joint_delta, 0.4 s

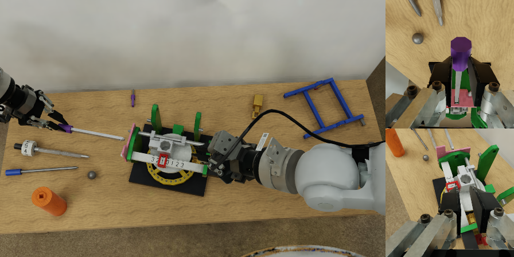R joints 48 37 -95 128 85 -12 16, 408 18 467, 41 66 -63, 86 -51 3, 17. L joints -33 -47 87 -39 136 30 -78, 545 351 342, -12 -47 -87, 97 -26 1, 19. Camera 129 45 1214, 41 -3 -91, -6 -100 0

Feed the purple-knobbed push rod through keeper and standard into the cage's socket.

R500500500500500500500501 L495504502490504496507481
